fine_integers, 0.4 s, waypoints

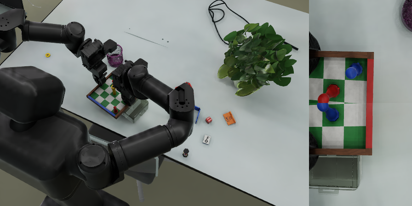R 400 -84 89, 0 0 -100, -21 -98 0, 9. L 436 91 90, -1 1 -100, -21 -98 -1, 9. Camera -166 -492 1236, 46 23 -86, 44 -90 0
39958,-8370,8930,31240,-3254,-69,914,43640,9142,8976,-31185,3285,94,913

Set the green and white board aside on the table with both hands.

40090,-8346,9355,31256,-3251,-24,0,43687,9106,9290,-31191,3335,23,0
